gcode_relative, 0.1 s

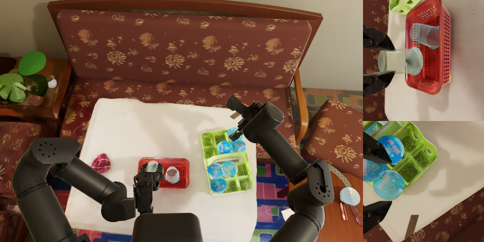R 572 -254 125, 14 22 -97, 84 -54 0, 75. L 373 98 148, 65 2 -76, -4 100 -1, 42. Camera 58 -40 1220, 45 3 -90, 6 -100 0

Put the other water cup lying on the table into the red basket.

T1 G91 G1 X0.0 Y0.0 Z0.0 A0.0 B0.0 C0.0 S74.7
T2 G91 G1 X-0.7 Y0.7 Z-4.3 A0.0 B0.0 C0.0 S31.0
